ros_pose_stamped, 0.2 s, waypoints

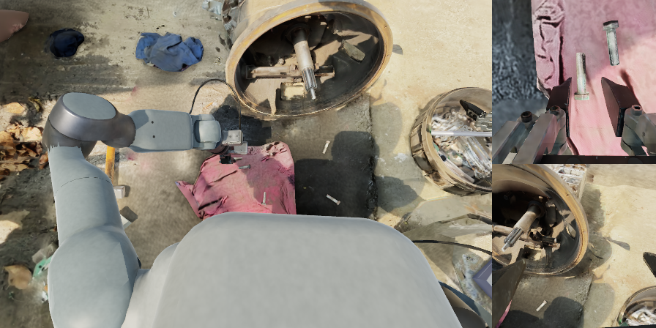R 426 -452 537, 76 32 -57, 39 -92 1, 101. L 382 90 30, 1 -26 -97, -100 -6 0, 27. Camera 95 33 1187, 22 1 -97, 5 -100 0
right_pose: {position: {x: 0.4264, y: -0.4522, z: 0.5366}, orientation: {x: -0.867, y: -0.181, z: -0.456, w: 0.088}}
right_gripper: {position: 0.1014}
left_pose: {position: {x: 0.3824, y: 0.0901, z: 0.0304}, orientation: {x: 0.721, y: -0.681, z: 0.093, w: 0.090}}
left_gripper: {position: 0.0271}

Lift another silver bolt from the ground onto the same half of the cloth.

left_pose: {position: {x: 0.3830, y: 0.0889, z: 0.0436}, orientation: {x: 0.721, y: -0.680, z: 0.095, w: 0.093}}
left_gripper: {position: 0.0378}
